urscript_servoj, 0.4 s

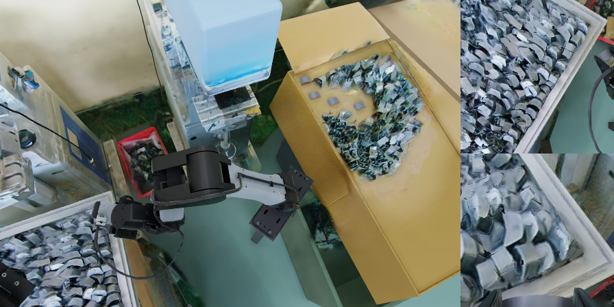R joints 46 132 51 47 12 5, 366 104 -52, 71 45 -54, 55 -83 4, 38. L joints 12 77 97 -85 5 11, 270 272 296, 44 0 -90, 1 -100 0, 98. Camera 0 22 808, 23 -32 -92, -79 -61 1
servoj([0.8064, 2.2969, 0.8918, 0.8210, 0.2079, 0.0916]) # right
rq_move(156) # right
servoj([0.2117, 1.3481, 1.6999, -1.4804, 0.0927, 0.1844]) # left
rq_move(0) # left

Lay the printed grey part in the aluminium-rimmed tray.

servoj([0.8919, 2.4154, 1.0615, 0.8019, 0.1705, 0.0833]) # right
rq_move(175) # right
